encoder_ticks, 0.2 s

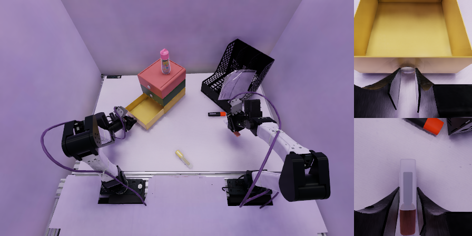R joints 4 73 40 -20 -15 -18, 297 -250 85, 57 29 -77, 45 -89 -1, 25. L joints 20 103 27 48 58 23, 361 292 50, 73 -63 -26, -65 -76 1, 21. Camera -127 20 854, 52 2 -85, 0 -100 -2
2088,2878,2508,1818,1878,1844,25,2275,3215,2350,2589,2708,2314,21

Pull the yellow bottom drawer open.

2088,2878,2508,1818,1878,1844,0,2286,3196,2337,2568,2717,2335,0
